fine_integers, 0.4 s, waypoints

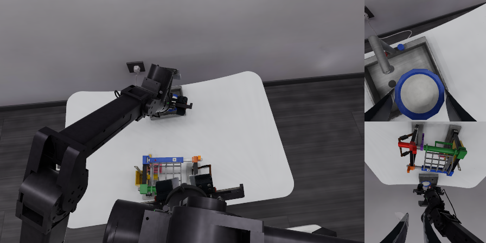R 193 -18 313, 51 -4 -86, -2 100 -6, 20. L 475 -13 63, 40 -29 -87, -39 -91 13, 64. Camera 135 -7 743, 37 -5 -93, -13 -99 0
19307,-1815,31275,-409,26071,-717,1974,47471,-1329,6343,27956,-5185,6705,6354

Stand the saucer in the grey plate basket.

19293,-1807,31262,-411,26073,-717,2016,40871,-971,13276,25932,1460,2853,2289
